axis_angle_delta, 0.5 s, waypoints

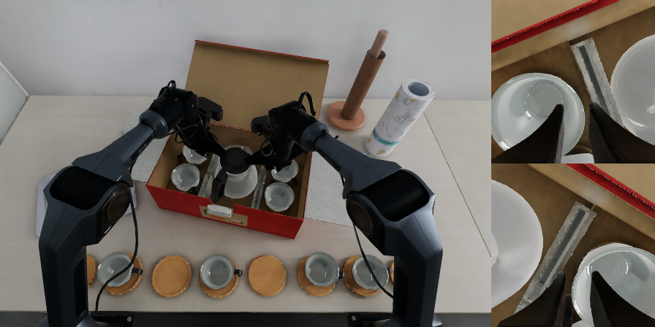R 400 -87 79, 10 3 -99, 27 -96 0, 19. L 448 103 88, 15 -12 -98, -58 -82 1, 20. Camera 0 -1 718, 54 -1 -84, -1 -100 1

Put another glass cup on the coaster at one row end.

right position: -0.6 -0.1 -0.6; rotation: -0.46 0.89 -0.06 1.4; gripper: 2.0
left position: -0.3 0.2 -1.2; rotation: 0.56 0.82 0.08 1.3; gripper: 2.0
